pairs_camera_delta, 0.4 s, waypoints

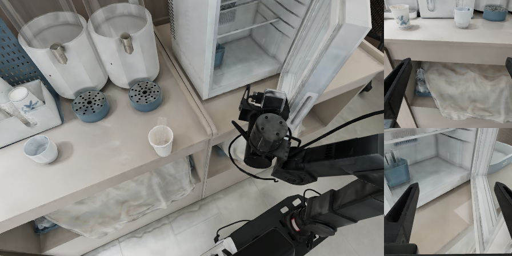R 186 -87 572, 25 -82 52, 97 21 -13, 82. L -288 370 411, -50 -74 45, 86 -43 26, 101. Camera 666, 0 -54 -84

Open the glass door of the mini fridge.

R: position x=+64 y=+23 z=-15 rotation rx=+0.1 ry=-1.3 rz=-1.2 grip=+17
